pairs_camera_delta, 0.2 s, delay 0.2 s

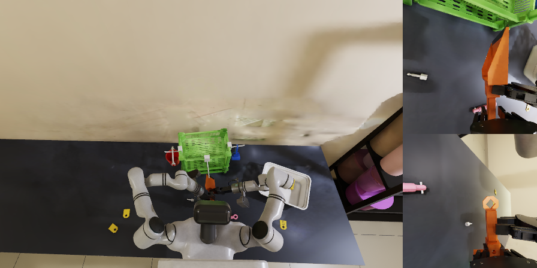R 70 355 1291, -86 26 43, -50 -48 -72, 24. L 56 387 1256, 48 53 70, 87 -38 -32, 29. Camera 1422, -1 -54 -84

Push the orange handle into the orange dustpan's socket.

R: position x=+0 y=+0 z=+0 grip=-23 | L: position x=+5 y=+5 z=+7 rotation rx=-0.2 ry=-0.1 rz=-0.2 grip=-1
